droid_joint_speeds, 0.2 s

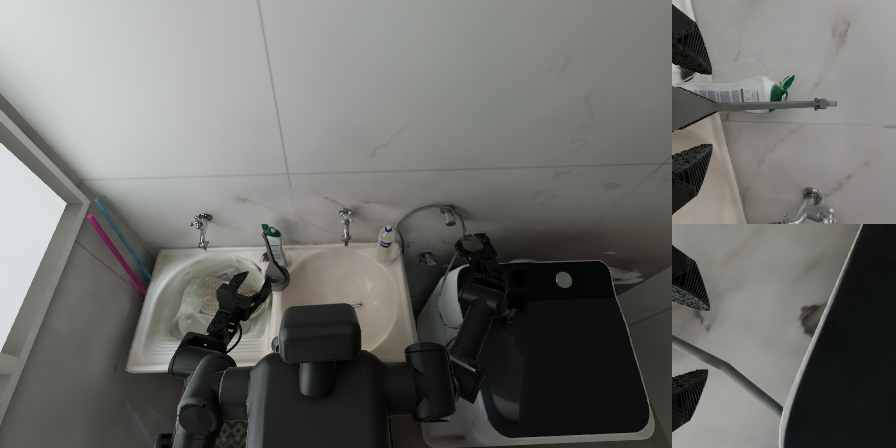R joints -10 -20 -33 -85 -162 -17 -50, 556 -545 164, 89 6 -45, -22 93 -31, 55. L joints 35 19 16 -158 25 49 -6, 390 207 249, 88 -29 -38, -31 -95 0, 66. Camera -107 -31 1334, 53 -2 -85, -4 -100 0

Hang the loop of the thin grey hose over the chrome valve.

[0.23, 0.13, -0.27, -0.50, 0.08, -0.17, -0.28, 0.41, 0.00, 0.00, 0.00, 0.00, 0.00, 0.00, 0.00, 0.30]
